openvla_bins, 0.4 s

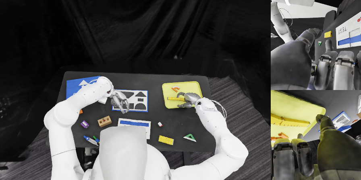R 319 86 1175, -47 34 82, -9 90 -43, 55, tips -51 -65 201, -50 -130 201, -22 -77 99, -3 -78 93, 16 -85 82. L -66 138 1018, 31 94 -10, 35 -2 94, 21, tips -47 77 196, -47 105 194, -28 75 100, -8 77 94, 9 86 86. Camera 1154, 0 -43 -90

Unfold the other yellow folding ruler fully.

121 143 121 128 128 131 155 128 128 128 128 128 128 128 128 128 128 128 128 128 128 128 128 128 128 128 128 128 61 128 128 128 128 128 128 128 128 128 128 128 128 128 128 128
